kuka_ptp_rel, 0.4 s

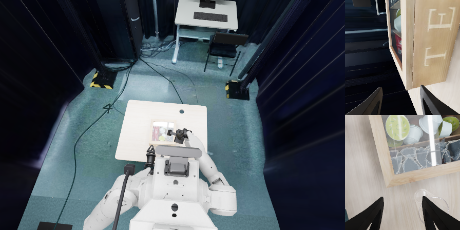R joints -6 -18 33 116 65 -50 93, 423 -6 170, 15 30 -94, 98 -18 10, 50. L joints -35 33 -26 -117 -67 38 -9, 348 189 104, 96 4 -26, -26 1 -97, 49. Camera -16 20 1446, 45 2 -89, 7 -100 2

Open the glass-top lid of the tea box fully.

R: PTP_REL {A1 -1.97, A2 2.47, A3 3.39, A4 -4.28, A5 2.87, A6 3.40, A7 3.19}
R: GRIP(50.5)
L: PTP_REL {A1 -0.89, A2 -1.82, A3 1.49, A4 0.22, A5 -1.61, A6 -1.71, A7 0.57}
L: GRIP(50.0)
